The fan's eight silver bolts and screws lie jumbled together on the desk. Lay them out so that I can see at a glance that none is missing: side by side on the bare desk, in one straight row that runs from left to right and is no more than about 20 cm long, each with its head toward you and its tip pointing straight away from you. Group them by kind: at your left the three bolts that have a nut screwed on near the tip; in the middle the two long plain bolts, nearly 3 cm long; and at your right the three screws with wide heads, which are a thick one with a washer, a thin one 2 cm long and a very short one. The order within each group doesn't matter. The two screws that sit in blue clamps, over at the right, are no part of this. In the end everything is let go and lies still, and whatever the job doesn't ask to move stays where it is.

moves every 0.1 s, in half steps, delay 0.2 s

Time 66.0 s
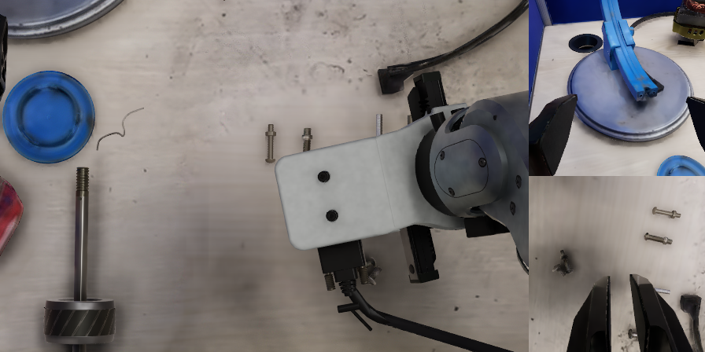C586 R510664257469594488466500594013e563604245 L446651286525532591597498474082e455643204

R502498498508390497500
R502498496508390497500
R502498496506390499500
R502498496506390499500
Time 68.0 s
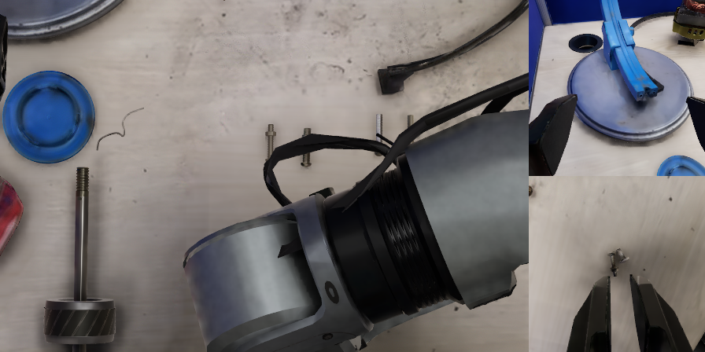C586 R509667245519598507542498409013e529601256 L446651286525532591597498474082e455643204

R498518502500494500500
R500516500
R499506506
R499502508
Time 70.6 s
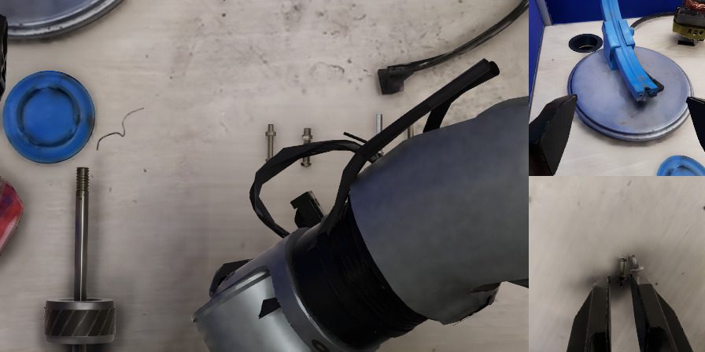C586 R508672246518598510549500413013e524596256 L446651286525532591597498474082e455643204

R506504496
R504502500
R504502500
R504502498
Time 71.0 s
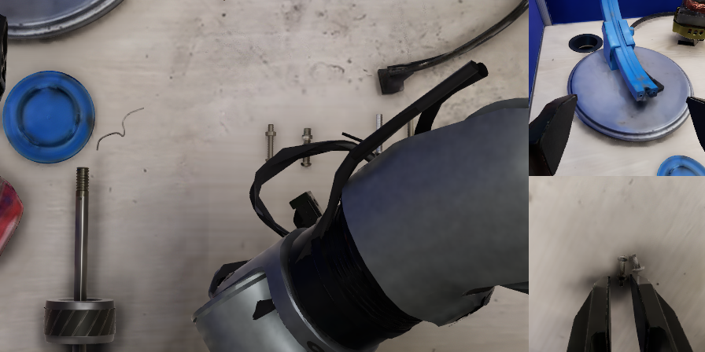C586 R508672246517598510549500413013e523595256 L446651286525532591597498474082e455643204

R504502500
R506500499
R506500499
R506500499
R506500501500500500487e494486499
R506500501500500500487e494486499
R504502498498500500494
R500502496498500500494
R500500498498500500494
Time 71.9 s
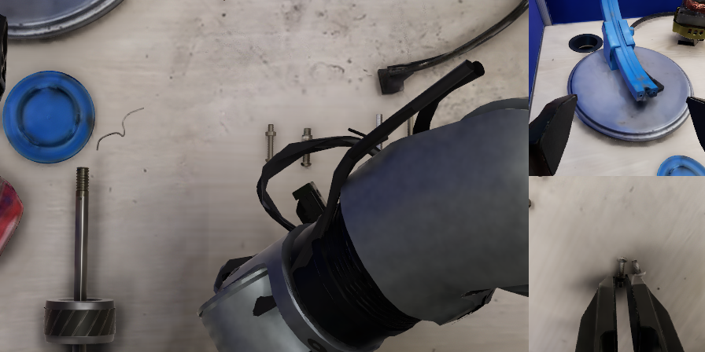C586 R509672247518598510549500413006e522594256 L446651286525532591597498474082e455643204

R500492498
R500484498
R500476500
R498470502
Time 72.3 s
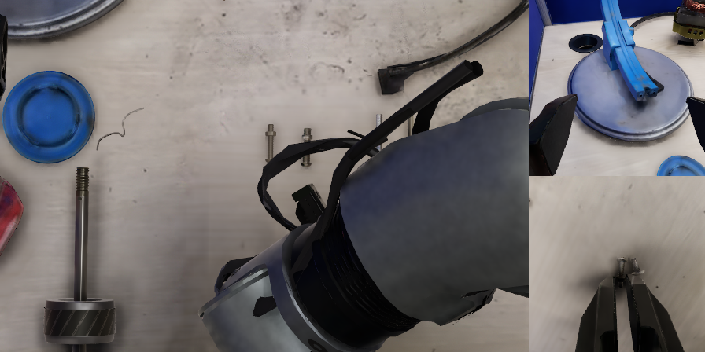C586 R509672246517598509549499413006e522593256 L446651286525532591597498474082e455643204

R498478502
R498488500
R498496502
R498496504
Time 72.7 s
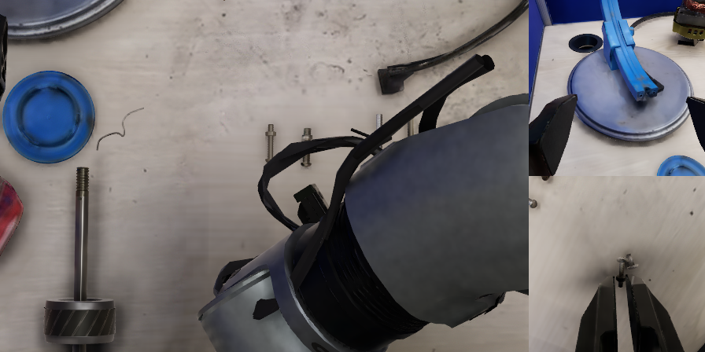C586 R509668246518598509549499413006e523590256 L446651286525532591597498474082e455643204

R496496504
R496496504
R498496504
hold
hold
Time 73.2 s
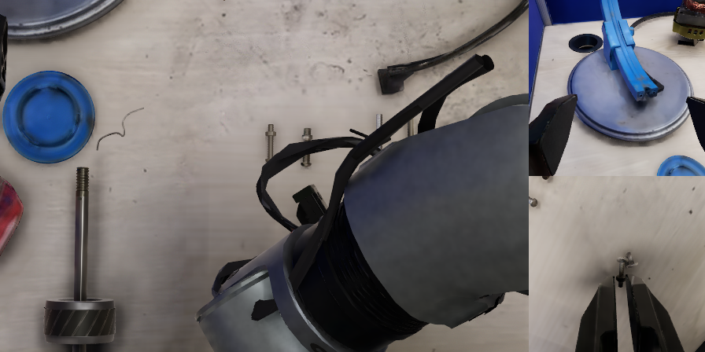C586 R509668246518598509549499413006e523590256 L446651286525532591597498474082e455643204

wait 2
R499494506500518500494
R497488514500538500494
R496486526502564500494
R495486531502580500494
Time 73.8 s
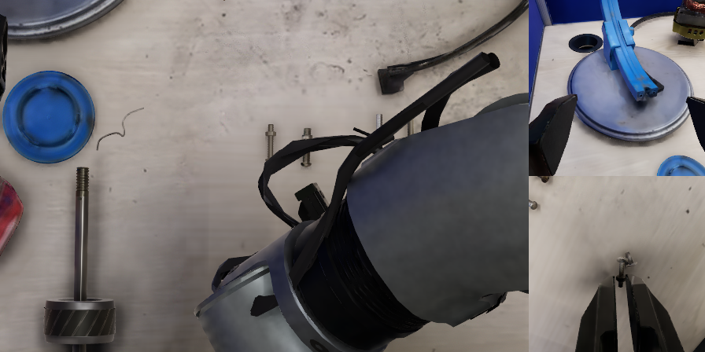C586 R509667246518598508545499410006e523589256 L446651286525532591597498474082e455643204

R495492533500590500494
R495498533498592500494
R493500533500592500494
R495502535500592500494
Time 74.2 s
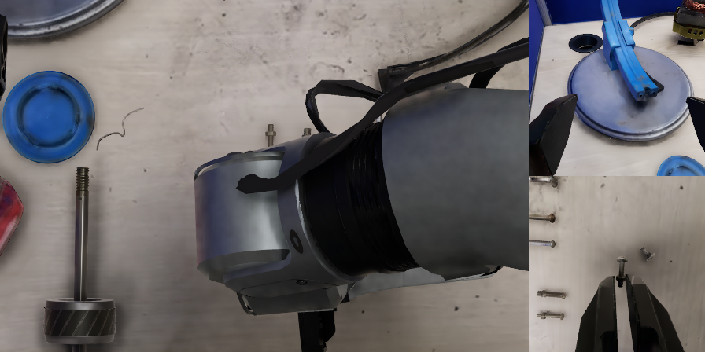C586 R509665251521598500500500400006e526589256 L446651286525532591597498474082e455643204

R497502534500594500494
R497502536500594500494
R497502536500594500494
R497502538502594500494
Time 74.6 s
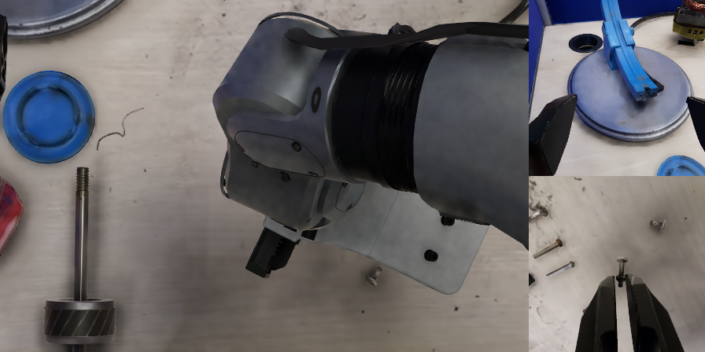C586 R508665257517598489449499414006e528590257 L446651286525532591597498474082e455643204

R497504538502594500494
R497506538502594498494
R499510536500584498494e526526500
R499512534502576498494e528526500
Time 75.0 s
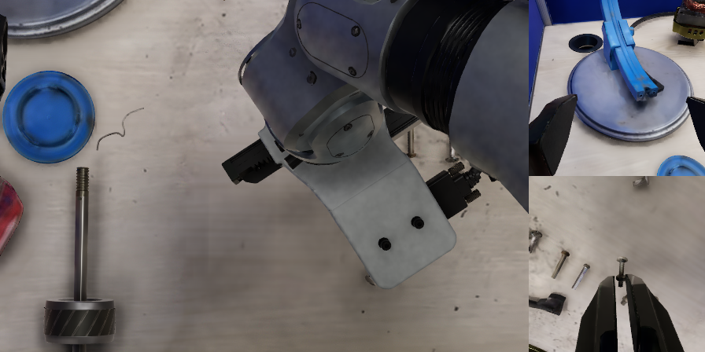C586 R507665262509598481411499453006e531591257 L446651286525532591597498474082e455643204

R496512528502556500494
R494510523504538502494
R497516516502520500494
R499522510502510500494
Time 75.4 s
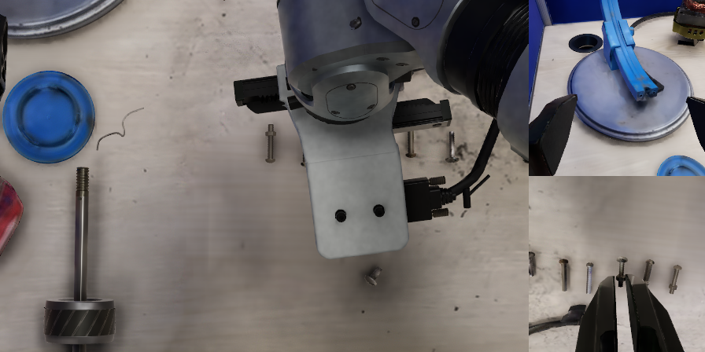C586 R507668266502598479400500494006e534596257 L446651286525532591597498474082e455643204

R499520508
R501516508
R503510508
R504506506
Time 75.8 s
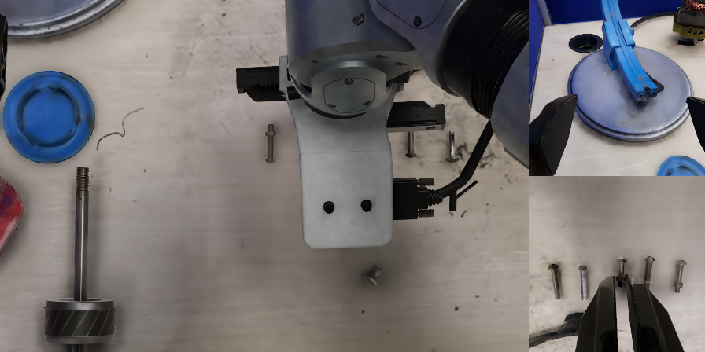C586 R506671266500598478400500498006e534598257 L446651286525532591597498474082e455643204

R506502505502500498514
R504502504502500498506
R504502504
R504502506
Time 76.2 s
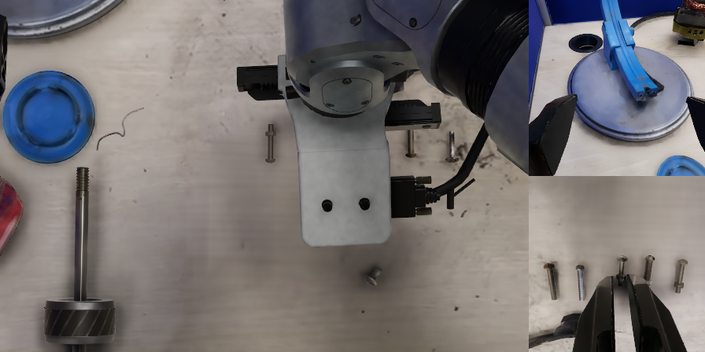C586 R506672267500598479400500498011e534599256 L446651286525532591597498474082e455643204

R504502504
R502502504
hold
hold
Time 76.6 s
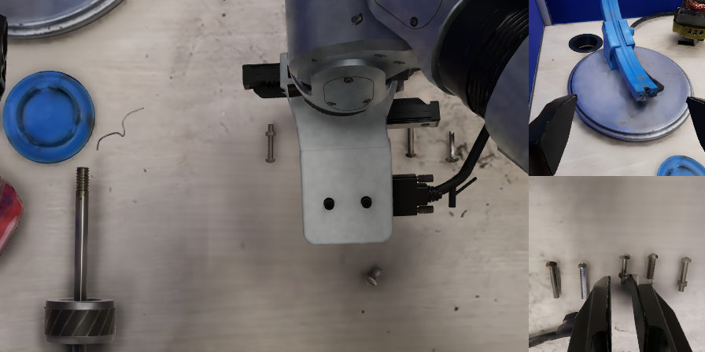C586 R507672267501598479400500498012e534599256 L446651286525532591597498474082e455643204

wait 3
R496492500
R494484501
R494474499
R494468497
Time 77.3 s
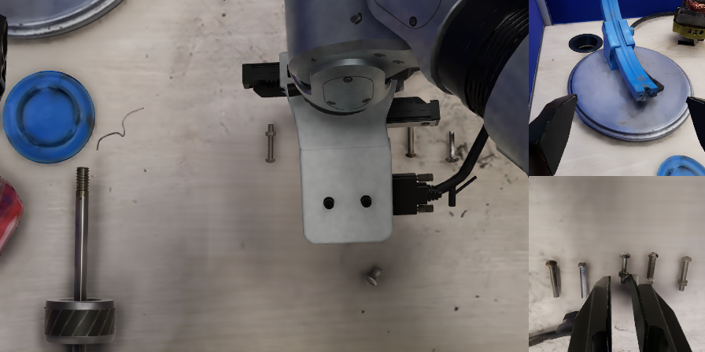C586 R507672268501598480400501498012e534598257 L446651286525532591597498474082e455643204

R504472472498526502500
R509476445498550502500
R522484406498582502500
R522492380498600502500
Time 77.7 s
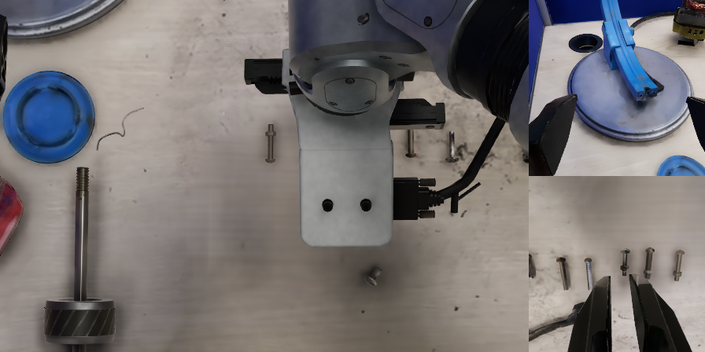C586 R508668266500598481400501507012e538595256 L446651286525532591597498474082e455643204

R527500387498592500500e574506476
R524504406498574498500e552526480
R508508451500540500500
R498510480502516500500
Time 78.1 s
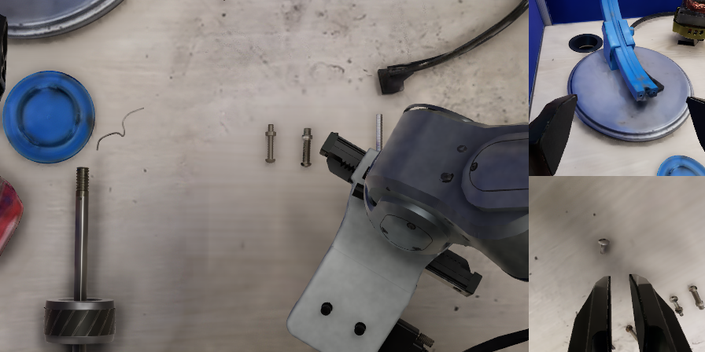C586 R513668249489598483418501558012e551590254 L446651286525532591597498474082e455643204

R494508495
R494502495
R496498496
R496498494
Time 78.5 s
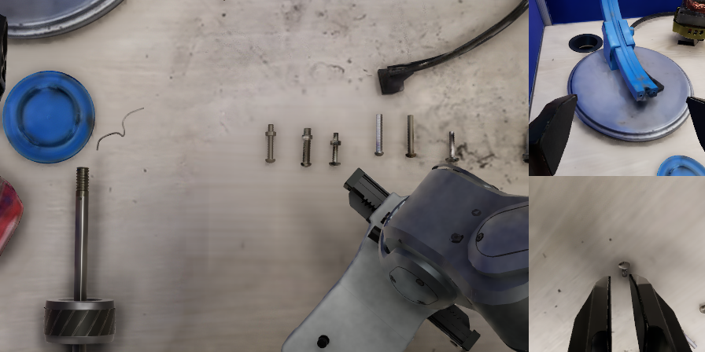C586 R513669245488598486426501567012e553594253 L446651286525532591597498474082e455643204

R496498494
R496498494
R496498494
R498498496
R498498496
hold
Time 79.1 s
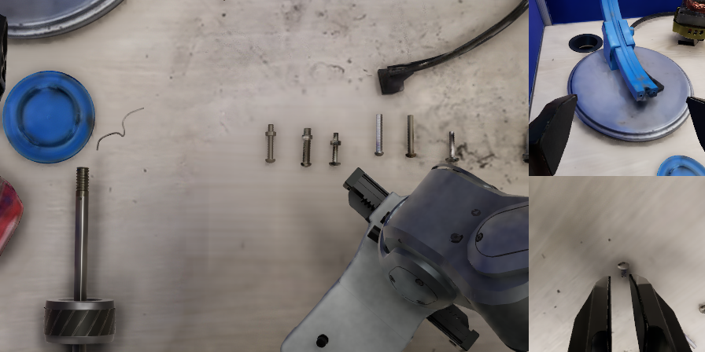C586 R513669245487598486426500567012e553594253 L446651286525532591597498474082e455643204

hold
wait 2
R498504504500488500500
R495508506500476500500
R497516508500478500500
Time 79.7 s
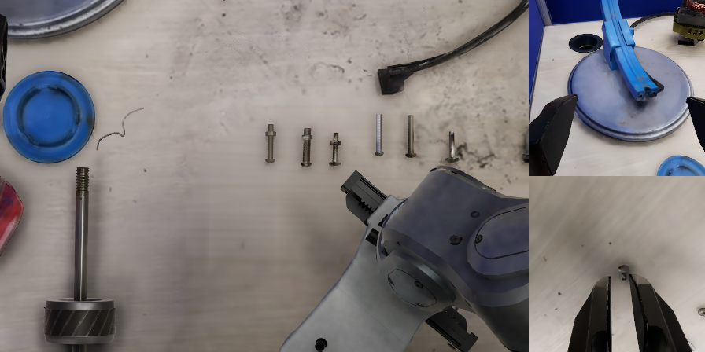C586 R513669244487598485426500567012e553594253 L446651286525532591597498474082e455643204

R501518508502488500500
R504516506
R502514504
R502508504
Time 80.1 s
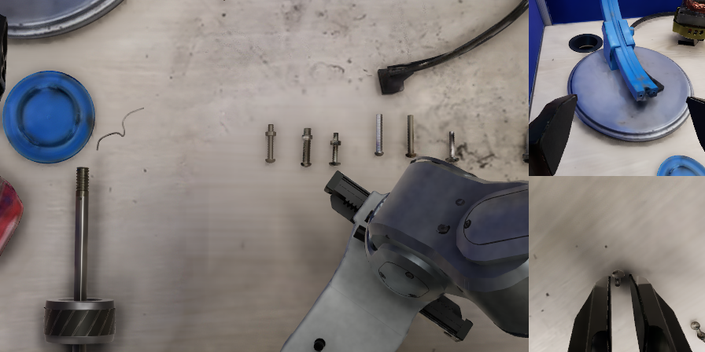C586 R512671245488598483420500559012e552595253 L446651286525532591597498474082e455643204

R502506504
R504504504
R504504504
R504502504
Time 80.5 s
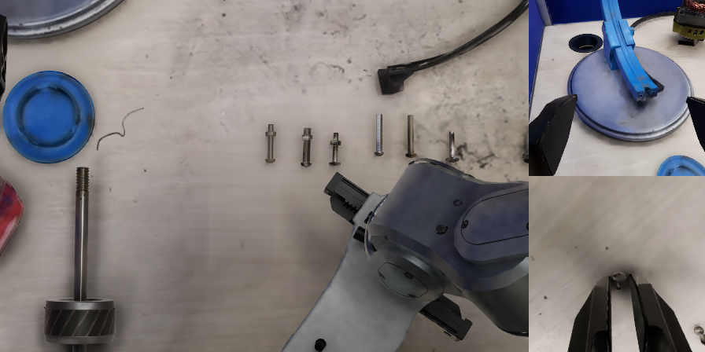C586 R512672245488598483419500559012e551596253 L446651286525532591597498474082e455643204

R502502504
R504502504
R502502504
R502502502
R502502502500500498488
R502502502500500498488
R504502502500500498493
R504502500500502498493
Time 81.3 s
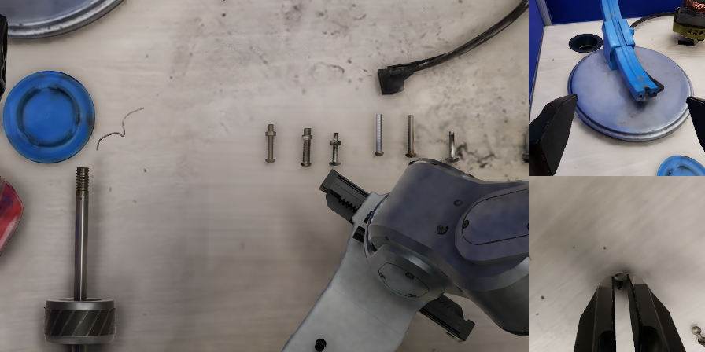C586 R511672245487598483419499559007e552596253 L446651286525532591597498474082e455643204

R504502502500502498493
R504494502
R504486500
R504476500
R498468494
R496476496
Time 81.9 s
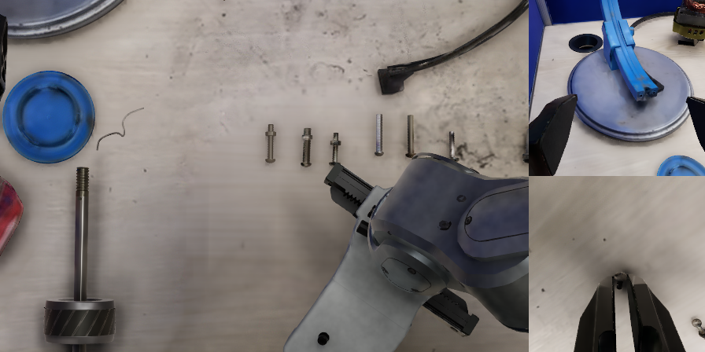C586 R513671246488598484419500559007e552595253 L446651286525532591597498474082e455643204

R494486497
R496494496
R496494498
R496494498
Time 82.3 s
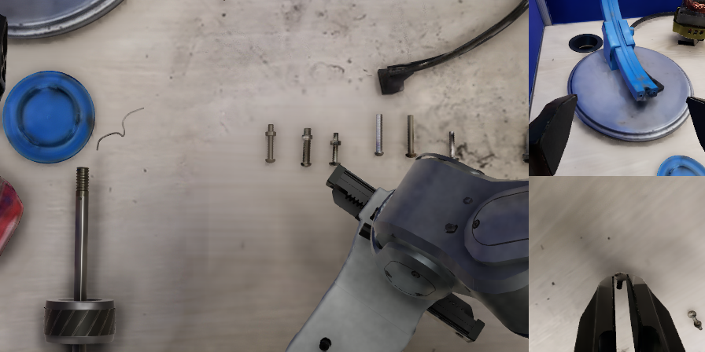C586 R513668245489598484419500559007e552593253 L446651286525532591597498474082e455643204

R496494498
R496496500
hold
hold
hold
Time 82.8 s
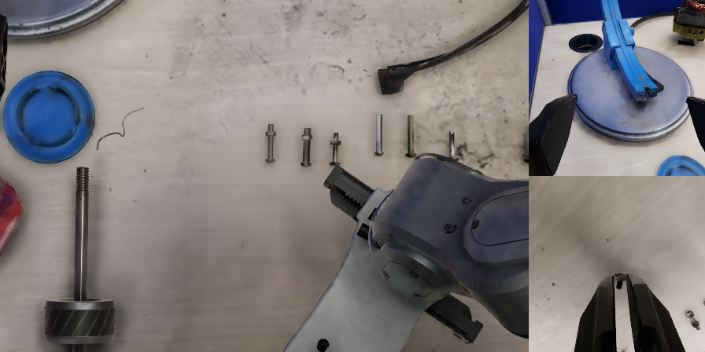C586 R512668245488598483419500559007e552592253 L446651286525532591597498474082e455643204

hold
hold
hold
R515494517502486500500
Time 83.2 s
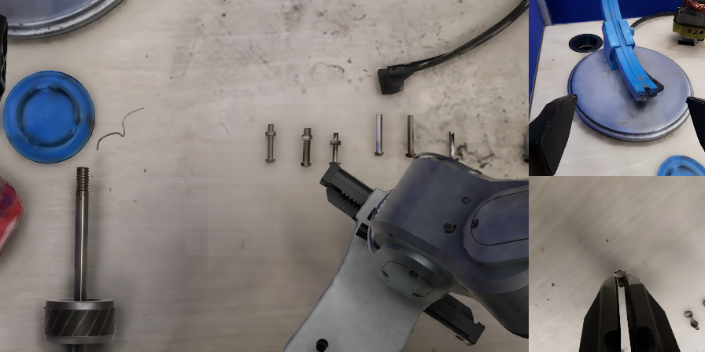C586 R512668245488598483419500559004e553592253 L446651286525532591597498474082e455643204

R529490534502474500497
R553494556502456500497
R566502565500444498497
R576504572500436498497
R578506574500436496497
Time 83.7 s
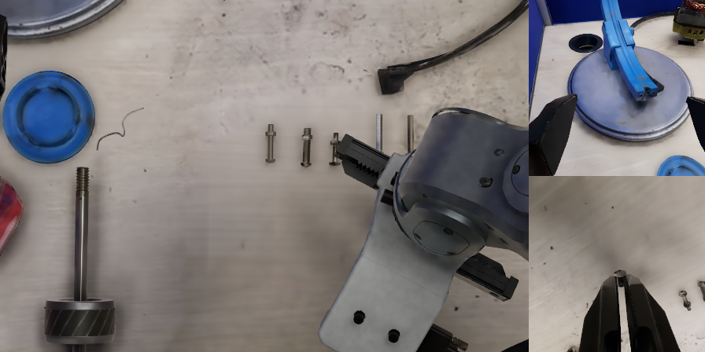C586 R517666252490598482411499545004e555589252 L446651286525532591597498474082e455643204

R570512562500448496497
R556518549500458496497
R536524527500476496497
R523526514500490496497
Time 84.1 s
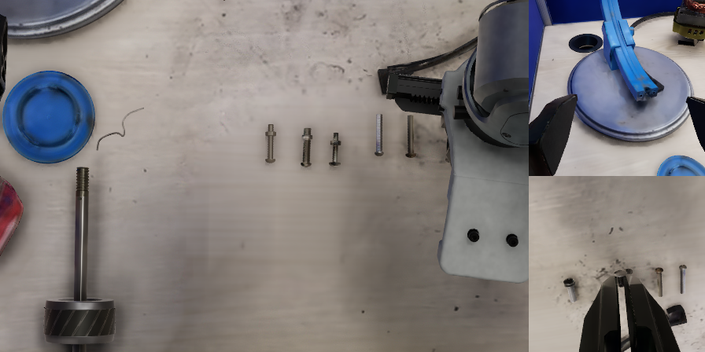C586 R528667263496598480401499512004e554590252 L446651286525532591597498474082e455643204

R512522505e500524500
R508518503e502520498
R502510506
R505504508
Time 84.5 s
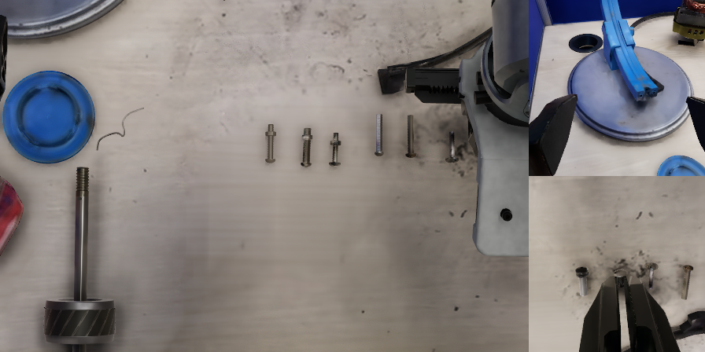C586 R531672265498598478400499505003e552594253 L446651286525532591597498474082e455643204

R504504506502500498514
R504504504502500498508
R504502504502500498505
R504502502
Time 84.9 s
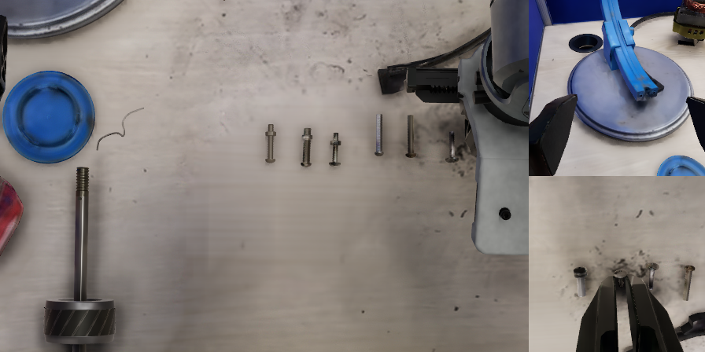C586 R531672266499598479400500505009e552595253 L446651286525532591597498474082e455643204

hold
hold
hold
hold
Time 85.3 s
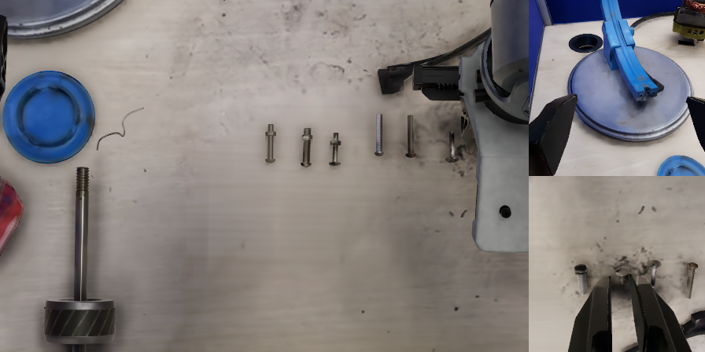C586 R531672266499598480400500505012e552595253 L446651286525532591597498474082e455643204

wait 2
R498490502
R494480502
R484460497504502502500
R471444488510502501500
R456434482518502502528
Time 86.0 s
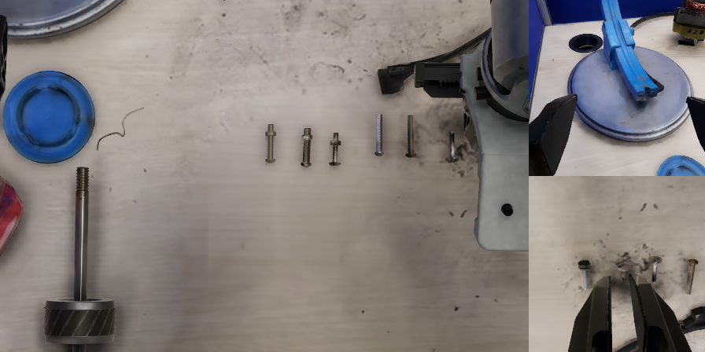C586 R531670266500598481400501505012e553593253 L446651286525532591597498474082e455643204

R442432475522500502528
R448444476520500502516
R456456480516500503500
R473474488508500501500
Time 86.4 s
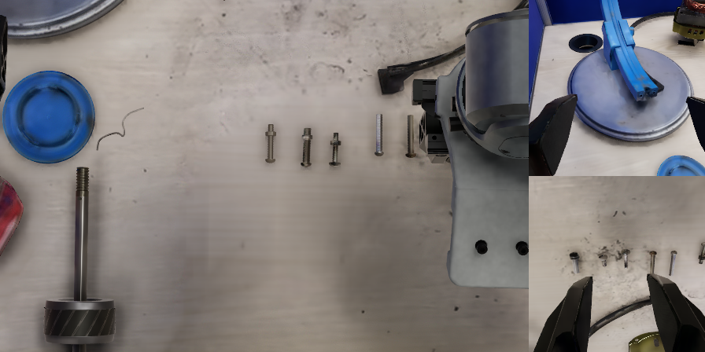C586 R526659264501600492400501505038e556585251 L446651286525532591597498474082e455643204

R484486495
R490494499
R490496501
R490496499
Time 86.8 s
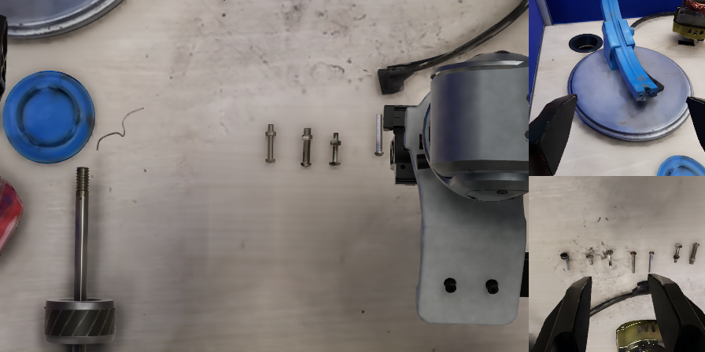C586 R522656262501600497400501506039e557582250 L446651286525532591597498474082e455643204

R490496501
R494496501
R496498500
hold
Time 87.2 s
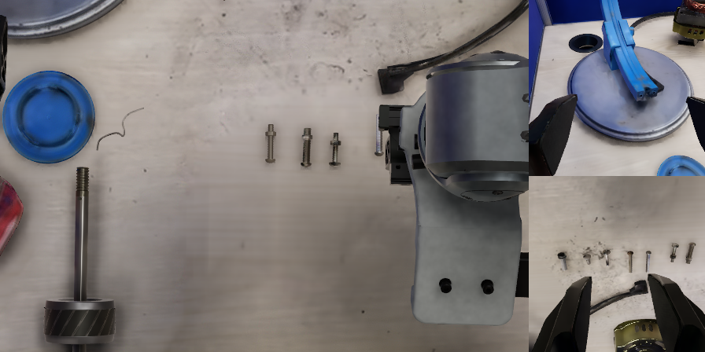C586 R522655262501600497400501506039e557582250 L446651286525532591597498474082e455643204

hold
hold
hold
hold
